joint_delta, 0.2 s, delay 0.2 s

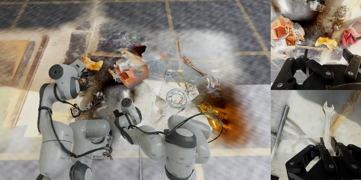R joints -19 -38 97 -151 62 136 91, 142 66 68, -1 -1 -100, 90 43 -1, 24. L joints 3 -64 9 -160 4 126 6, 351 362 411, 51 -1 -86, -3 100 -3, 88. Camera -193 16 1232, 46 0 -89, -2 -100 -1

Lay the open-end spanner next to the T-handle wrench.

R675526430431501528416476
